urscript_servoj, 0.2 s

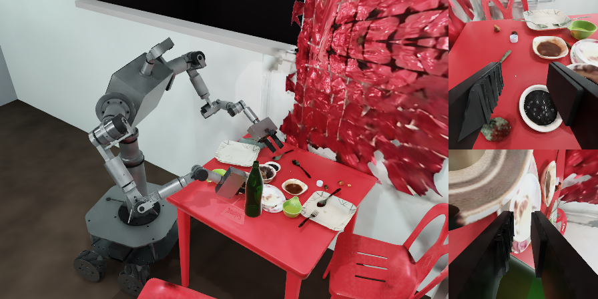R joints 154 -69 -113 -86 14 49 -66, 539 -104 54, 76 41 -51, 46 24 86, 18. L joints 34 80 -71 -94 1 57 -25, 579 197 119, 77 -38 -52, -44 -90 0, 48. Camera 893 -1480 1259, -28 78 -56, 94 34 0
servoj([2.6828, -1.2008, -1.9731, -1.4927, 0.2407, 0.8604, -1.1465]) # right
rq_move(193) # right
servoj([0.5978, 1.3936, -1.2322, -1.6462, 0.0147, 0.9903, -0.4443]) # left
rq_move(87) # left

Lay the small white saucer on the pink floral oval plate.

servoj([2.6728, -1.1890, -1.9590, -1.5427, 0.2501, 0.9039, -1.1472]) # right
rq_move(194) # right
rq_move(84) # left
